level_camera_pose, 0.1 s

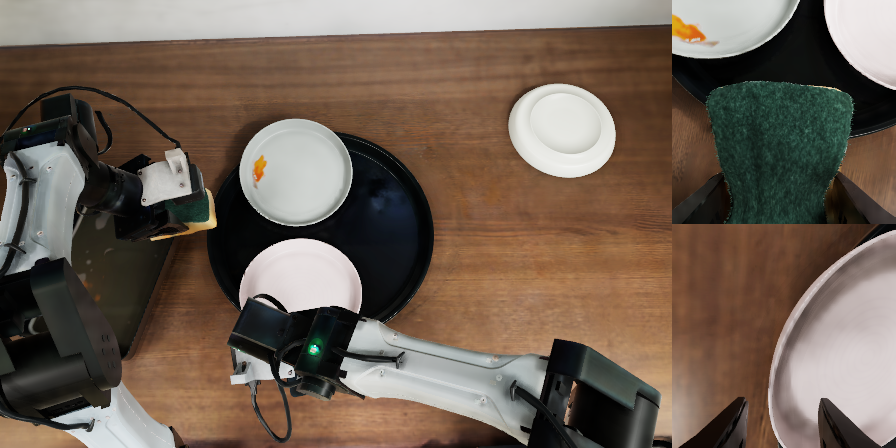R -46 827 148, -14 96 24, -17 -27 95, 36. L -231 784 331, 48 87 12, 24 0 -97, 49. Camera 905, 0 93 37, 100 0 0
R489707287486596524483473595036 L442696333548587512524500403049

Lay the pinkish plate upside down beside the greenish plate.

R490712288489597522483476596037 L442696333547587511524500403045
